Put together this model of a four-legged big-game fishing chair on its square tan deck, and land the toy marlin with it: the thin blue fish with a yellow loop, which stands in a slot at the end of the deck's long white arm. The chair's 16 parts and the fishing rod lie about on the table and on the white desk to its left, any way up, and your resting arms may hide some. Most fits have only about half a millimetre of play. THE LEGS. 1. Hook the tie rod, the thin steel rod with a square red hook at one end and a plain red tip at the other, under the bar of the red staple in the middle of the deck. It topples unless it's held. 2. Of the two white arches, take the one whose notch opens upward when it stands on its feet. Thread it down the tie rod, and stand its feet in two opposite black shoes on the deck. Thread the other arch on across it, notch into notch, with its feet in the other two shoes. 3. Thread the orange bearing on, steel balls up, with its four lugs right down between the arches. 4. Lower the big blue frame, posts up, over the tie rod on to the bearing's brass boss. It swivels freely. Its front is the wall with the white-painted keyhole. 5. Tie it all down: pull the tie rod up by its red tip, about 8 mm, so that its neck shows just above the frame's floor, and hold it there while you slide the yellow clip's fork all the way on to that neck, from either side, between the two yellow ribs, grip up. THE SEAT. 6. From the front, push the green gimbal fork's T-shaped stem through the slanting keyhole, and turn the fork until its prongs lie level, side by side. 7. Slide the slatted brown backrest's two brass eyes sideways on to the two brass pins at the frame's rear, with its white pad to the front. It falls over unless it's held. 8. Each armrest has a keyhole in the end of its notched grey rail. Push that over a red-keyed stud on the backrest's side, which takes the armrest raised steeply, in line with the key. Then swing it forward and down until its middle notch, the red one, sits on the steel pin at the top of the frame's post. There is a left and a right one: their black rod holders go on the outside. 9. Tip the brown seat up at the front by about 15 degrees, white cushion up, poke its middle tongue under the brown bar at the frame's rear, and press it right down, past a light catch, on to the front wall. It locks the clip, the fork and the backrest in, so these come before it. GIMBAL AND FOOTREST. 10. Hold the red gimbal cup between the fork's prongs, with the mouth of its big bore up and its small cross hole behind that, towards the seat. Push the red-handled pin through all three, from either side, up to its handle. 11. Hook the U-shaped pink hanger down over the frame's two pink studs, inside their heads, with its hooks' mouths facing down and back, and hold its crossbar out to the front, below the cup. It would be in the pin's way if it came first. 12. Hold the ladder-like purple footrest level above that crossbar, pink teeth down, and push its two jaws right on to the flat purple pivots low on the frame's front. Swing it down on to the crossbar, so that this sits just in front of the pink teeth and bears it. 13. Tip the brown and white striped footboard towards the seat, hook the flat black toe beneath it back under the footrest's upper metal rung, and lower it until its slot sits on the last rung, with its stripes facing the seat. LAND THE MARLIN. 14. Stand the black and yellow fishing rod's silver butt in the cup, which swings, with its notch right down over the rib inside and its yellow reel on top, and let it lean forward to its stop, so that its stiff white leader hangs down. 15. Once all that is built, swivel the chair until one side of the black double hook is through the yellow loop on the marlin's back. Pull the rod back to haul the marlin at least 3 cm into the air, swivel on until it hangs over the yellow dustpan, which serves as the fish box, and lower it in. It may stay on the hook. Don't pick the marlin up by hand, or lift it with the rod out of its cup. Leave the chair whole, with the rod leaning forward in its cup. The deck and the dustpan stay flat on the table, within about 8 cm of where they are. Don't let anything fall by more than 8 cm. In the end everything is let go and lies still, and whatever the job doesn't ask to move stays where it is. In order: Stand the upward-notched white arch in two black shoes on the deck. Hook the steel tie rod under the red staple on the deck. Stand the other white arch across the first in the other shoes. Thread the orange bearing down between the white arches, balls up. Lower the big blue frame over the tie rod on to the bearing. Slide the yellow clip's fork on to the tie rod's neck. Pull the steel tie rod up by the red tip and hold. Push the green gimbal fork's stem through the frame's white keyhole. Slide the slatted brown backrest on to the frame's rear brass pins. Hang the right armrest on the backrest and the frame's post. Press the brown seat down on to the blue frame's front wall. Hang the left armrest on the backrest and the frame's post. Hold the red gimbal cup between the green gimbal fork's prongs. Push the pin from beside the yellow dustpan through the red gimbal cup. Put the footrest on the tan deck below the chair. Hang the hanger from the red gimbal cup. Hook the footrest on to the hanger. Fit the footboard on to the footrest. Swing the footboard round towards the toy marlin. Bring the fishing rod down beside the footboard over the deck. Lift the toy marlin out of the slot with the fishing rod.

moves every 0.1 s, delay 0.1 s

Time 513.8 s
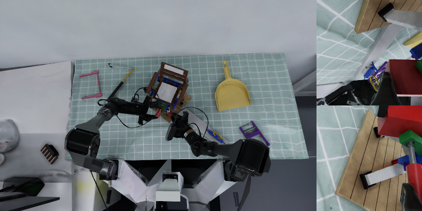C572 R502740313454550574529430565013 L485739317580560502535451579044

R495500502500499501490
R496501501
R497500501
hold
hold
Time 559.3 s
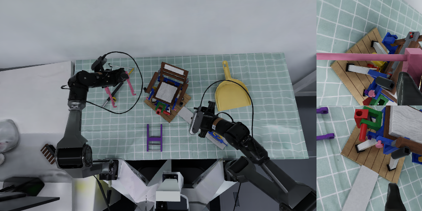C572 R525704305454573551522454586037 L453699348553575540572436525013

R504502499512485483500 L524489499488485483490
R504501500512485483500 L524489500488485483490
R503500500512485483500 L525488500487485484490
R503499500513485483500 L525487502487485484490
R503497501513486483500 L525487502487486484490
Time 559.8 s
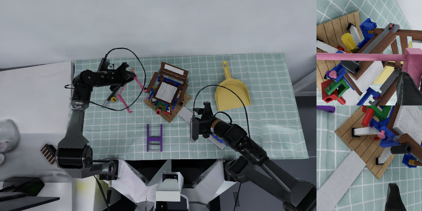C572 R525704305459573554492438578037 L462694347560570538551429549013

R503496502514486483500 L524489503487486483490
R503495503514486483500 L525490504486486483490
R503494504514486484500 L526491504485487483490
R502493504514486484500 L527491505484487484490
R502492504514487484500 L527491505484488484490
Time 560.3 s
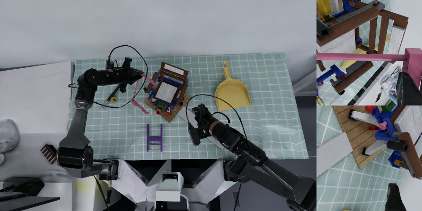C572 R526703306463571559466430563037 L471689347568564537528431567013

R501491505515487484500 L528491506483489483490
R501489506515487484500 L529491506483489483490
R500488506516487484500 L530491507483490483490
R500488506516487484500 L532491507483490483490
R499487506516488485500 L534491510482492482490
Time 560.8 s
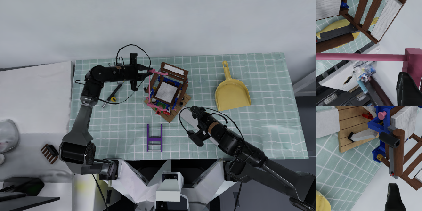C572 R525700307464566566440430539037 L482684348576556534504445583013

R498487506516488485500 L536491511482493482490
R497486506516489485500 L539492515484495481490
R497486506515490485500 L541493519485496482490
R499489505511493489500 L533496516489497486490
R498489506511493489500 L529500519493498488490
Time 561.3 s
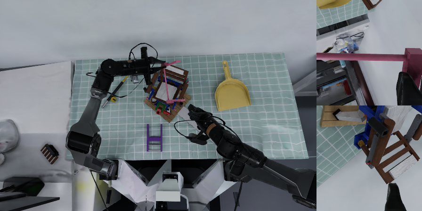C572 R523696309464558573423437512037 L497680352585543528487464593013

R497490506512493489500 L526501519497499490490
R496490505511493490500 L523502519499500492490
R494488506513492489500 L515503513499500495490
R492488506514491487500 L508503507
R493490505511493490500 L504503503
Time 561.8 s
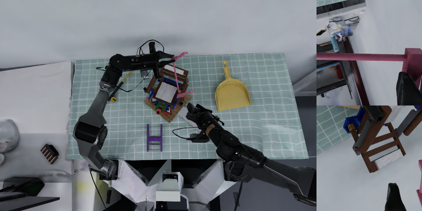C572 R522692310463551577415447495037 L504680358590535527484470594013

R492491506510494491500 L503503503
R492491506510495492500 L503503503
R492491506510494492500 L503503502
R492493507508495493500 L503503502
R491497508506496494500 L502502501
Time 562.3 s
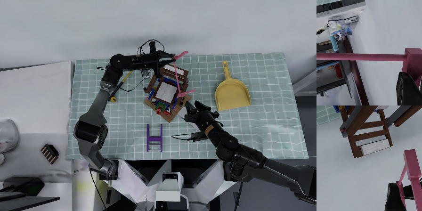C572 R519687311460543581412458478037 L505680358590534527483470594013

R491498509506497494500 L501502501
R493498510505498495500
R496499508504499496500
R498499506502500497500
R500500505
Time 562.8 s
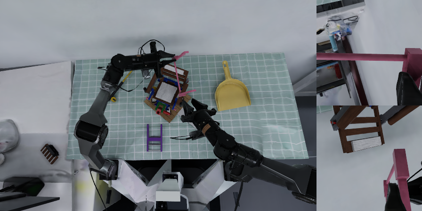C572 R517687313457541581411463472037 L505680358590534527483470594013

R500501505
R500500505
R500500505
R500500504
R501500503
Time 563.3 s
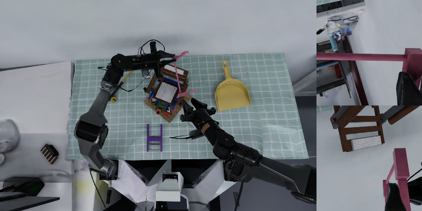C572 R516687313458541581411465472037 L505680358590534527483470594013

hold
hold
hold
hold
hold
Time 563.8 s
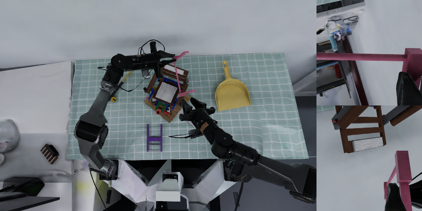C572 R516688314459542581410466473037 L505680358590534527483470594013

hold
R497505507501501500500
R495509513
R492510515
R493509510
R493509508
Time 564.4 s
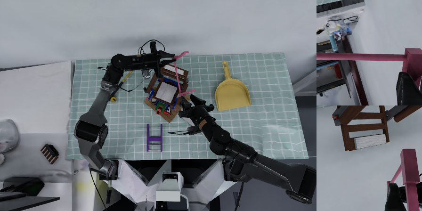C572 R515690319461541582409467474037 L505680358590534527483470594013

R494507507
R494507507
R495506504
R495505504
R495504505
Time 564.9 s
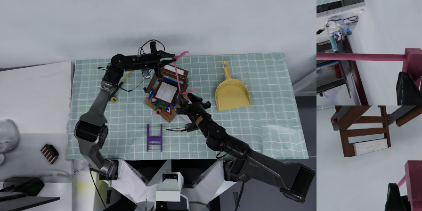C572 R513692321461541582409467473037 L505680358590534527483470594013

R495505506
R494504506
R495502503500500502463
R496500501500500502463
R497499500500500502478
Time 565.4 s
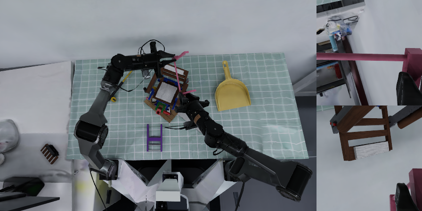C572 R512693324461542582409467474018 L505680358590534527483470594013

R499500500500500501487
R499500500500500501488
R499500500500500501488
hold
hold
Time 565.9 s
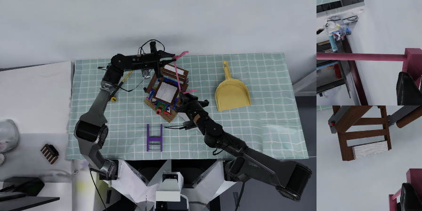C572 R512693324461541582409467474014 L505680359590534528483470594013

hold
hold
L500500499500500500514
L500500499500500500514
L500500499500500500511
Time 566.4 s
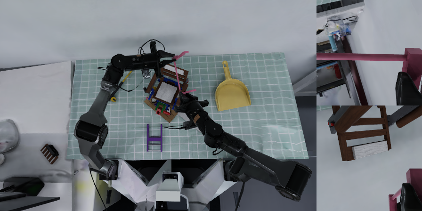C572 R512693324461541582410465474014 L505680359590534528483470594025

hold
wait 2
L494497498
L489495497
L485493497
L483492497
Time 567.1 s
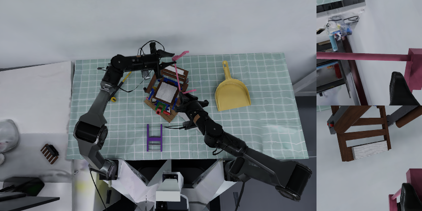C572 R512693324461541582410465474014 L504680357590534527483471594025

L483493498
L488495499
L490496499
L490496499
L488496498
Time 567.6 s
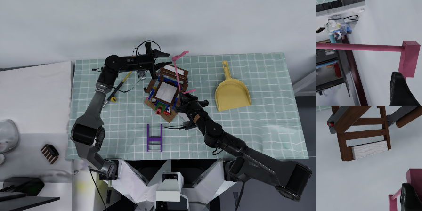C572 R512693324461541582410466474014 L500678356590534527482471594025

L487495498
L489495499
L492496500
L494497500
L495498501
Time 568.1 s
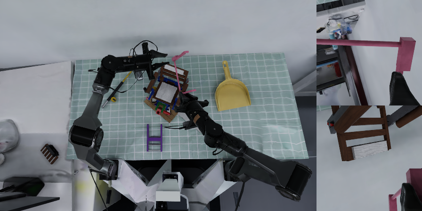C572 R512693324461541582410466474014 L498677356590534527482471594025

L496498501
L496498501
L496498501
L496499501
L498499501
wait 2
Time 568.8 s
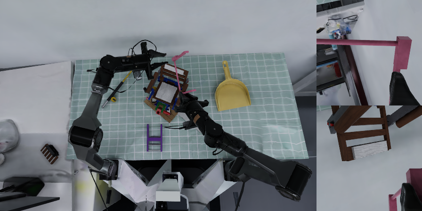C572 R512693324461541582410466474014 L497677356590534528482470594025

hold
R502499500499502503490
R504498500497504506490
R506498501495506509490
R509497501493508511490
R512497502491511514490
R513496502490513517490
R515495503489514519490
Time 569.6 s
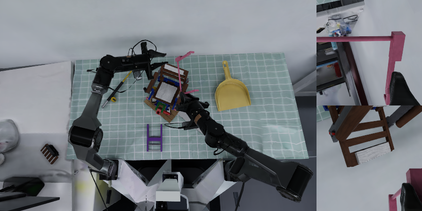C572 R513693323461543582413454483014 L497677356590534528482470594025

R516494503489515520490
R516494503488515520490
R515494502488515520490
R514494502488516520490
R513495501488516520490
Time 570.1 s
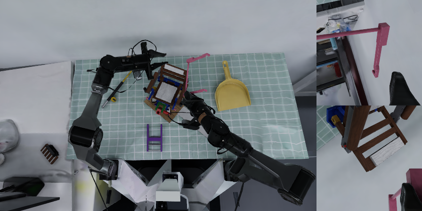C572 R518693324466547581428432509014 L497677356590534528482470594025

R513496501488516520490
R513497501488515520490
R513497500488515520490
R512498499488515520490
R511498499488516520490
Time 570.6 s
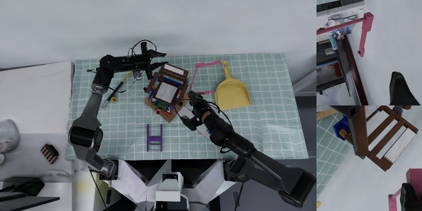C572 R522694323469552580450420533014 L497677356590534528482470594025

R510498499488516520490
R510499499488516520490
R510499498487516520490
R509500498487516519490
R508500497487516519490
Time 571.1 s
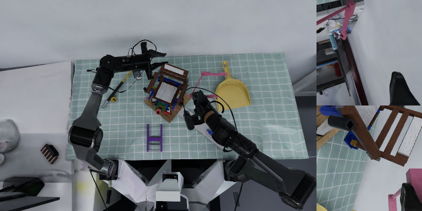C572 R525696322471557577476418552014 L497677356590534528482470594025

R508501497487516519490
R507501496487516519490
R506502496488516519490
R506502496488516519490
R506502496487516519490
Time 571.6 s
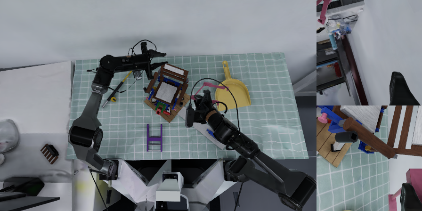C572 R527698320472563572510427568014 L497677356590534528482470594025

R505504495486516518490
R504504495486516518490
R503504495487516517490
R503504495487516517490
R502504495486516517490
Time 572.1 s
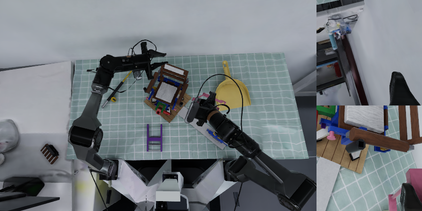C572 R528701318471569566539445574014 L497677356590534528482470594025

R502504495486516516490
R501504495487515516490
R501503496490512512490
R500503496490512511490
R500505496489512511490
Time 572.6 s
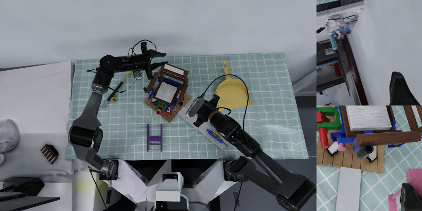C572 R529704316469574560560466573014 L497677356590534528482470594025

R501504497490511510490
R500502498493507507490
R500501500496504504490
R500500501498503502490
hold
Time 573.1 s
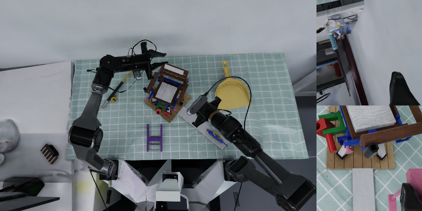C572 R529705314468576557568477569014 L497677356590534528482470594025

hold
R499502499495506505490
R499505496490510509490
R498508495486514512490
R497510493485516513490
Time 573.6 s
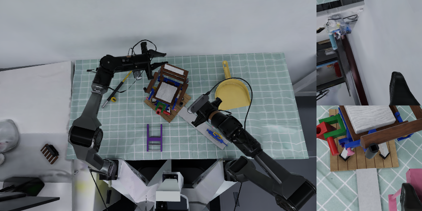C572 R529706314467577555574485566014 L497677356590534528482470594025

R497510493484516513490
R497510493484516513490
R496511493483516513490
R495511493483516513490
R495511493483516512490
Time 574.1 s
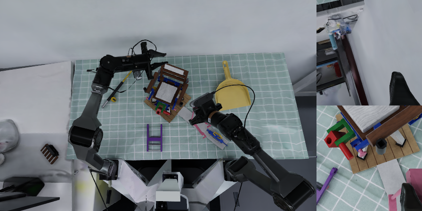C572 R527709311463581546588514546014 L497677356590534528482470594025

R496511492483516512490
R496511492483517511490
R495511492483517511490
R495512492482517511490
R495513491482516510490
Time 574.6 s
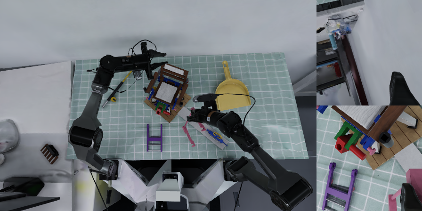C572 R525712308459583537591536520014 L497677356590534528482470594025

R495513491481516510490
R495514490481516509490
R495514490481517509490
R495514490481517509490
R495513491480517509490
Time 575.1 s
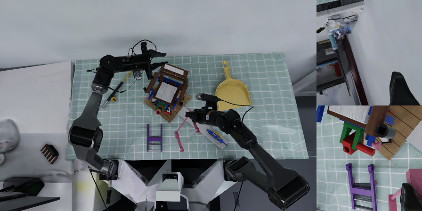C572 R523715305455584529587549494014 L497677356590534528482470594025

R495513491480516509490
R495513490480516508490
R495512490480516508490
R494512490479516507490
R494512491479516507490
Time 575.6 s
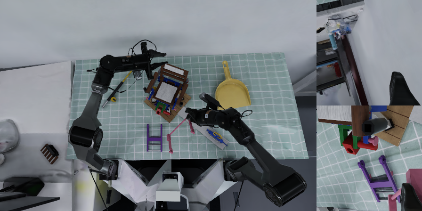C572 R520718303449584519574554460014 L497677356590534528482470594025

R494512491479516507490
R494511491479516507490
R494511491479516507490
R494510491479516507490
R494510491479516506490
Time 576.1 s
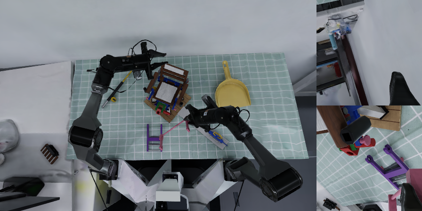C572 R517721301444582510557548433014 L497677356590534528482470594025

R494510491478516506490
R494510491478516506490
R494509492478516506490
R494509492478516506490
R494509493477516506490
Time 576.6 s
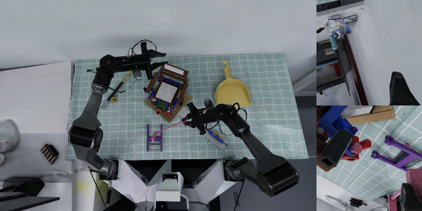C572 R514723300438578504535533412014 L497677356590534528482470594025

R494509493477516506490
R494508493477516505490
R496506493483510504490
R498504493489505502490
R499503494494502501490
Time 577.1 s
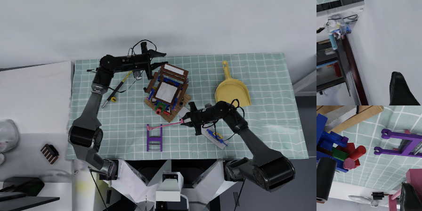C572 R512724300433574499517514403014 L497677356590534528482470594025

R500503494496501500490
R500504494496500500490
R500504494496500500490
R500503495497500500490
R500502497
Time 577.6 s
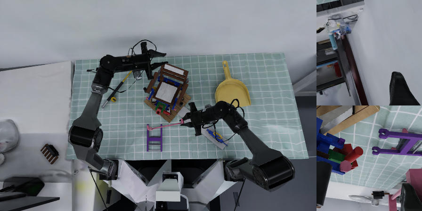C572 R512725299433574498517512402014 L497677356590534528482470594025

R500501498
hold
hold
R498501500494505502490
R496503500488510503490
R495504500483513504490 L492495494501500501500
